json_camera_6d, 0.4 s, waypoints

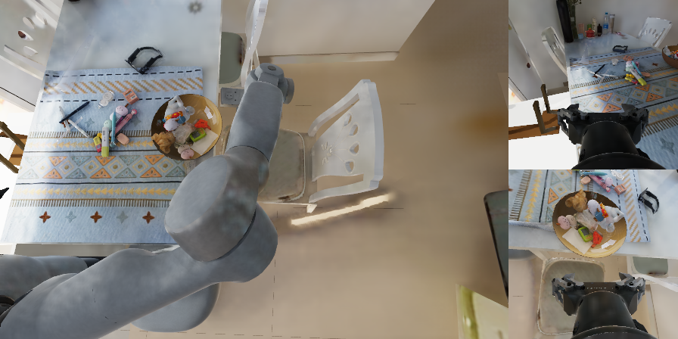R -69 -170 801, -33 2 95, -1 -100 2, 102. L -864 45 789, 26 -61 75, 96 27 -11, 102. Camera 860, -5 -25 -97
{"right": {"position": [-0.069, -0.170, 0.801], "rotation": [-0.945, 0.002, -0.326, -0.008, -1.000, 0.015], "gripper": 0.102}, "left": {"position": [-0.864, 0.045, 0.789], "rotation": [0.132, -0.750, -0.648, 0.958, 0.265, -0.111], "gripper": 0.102}}

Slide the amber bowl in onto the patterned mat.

{"right": {"position": [-0.095, -0.233, 0.848], "rotation": [-0.897, 0.383, -0.222, -0.415, -0.902, 0.120], "gripper": 0.102}, "left": {"position": [-0.864, 0.045, 0.789], "rotation": [0.132, -0.750, -0.648, 0.958, 0.265, -0.111], "gripper": 0.102}}
